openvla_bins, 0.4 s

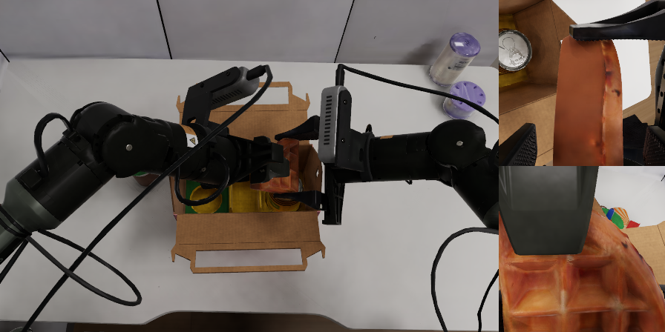R 50 1 620, -86 7 51, 3 -98 18, 76. L 16 4 578, 66 15 74, 75 -11 -65, 61. Camera 863, 1 -40 -91

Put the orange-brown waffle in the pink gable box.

128 128 128 128 128 128 165 133 129 135 128 128 128 154
